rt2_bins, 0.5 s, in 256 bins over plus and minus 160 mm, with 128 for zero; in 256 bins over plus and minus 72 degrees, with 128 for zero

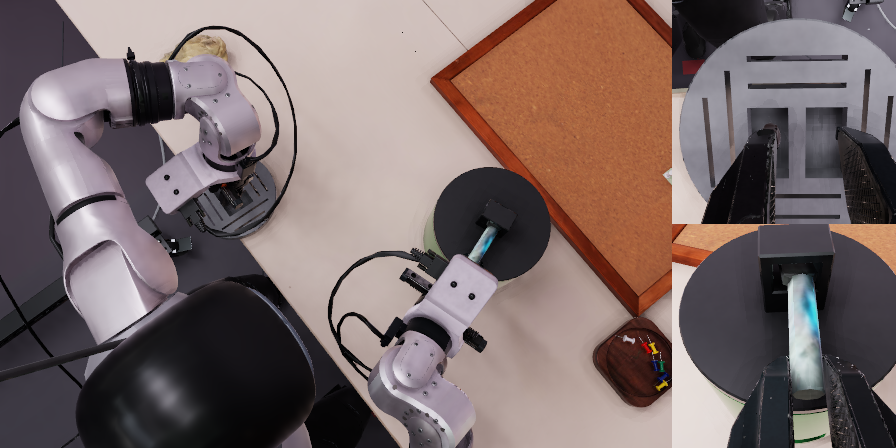R 293 -34 131, 83 28 -48, 31 -95 -1, 13. L 132 228 38, -25 0 -97, 6 100 -1, 23. Camera 97 -49 931, 13 17 -98, 79 -61 0

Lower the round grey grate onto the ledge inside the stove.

0 136 131 128 128 128 128 255 128 128 128 128 128 128 188
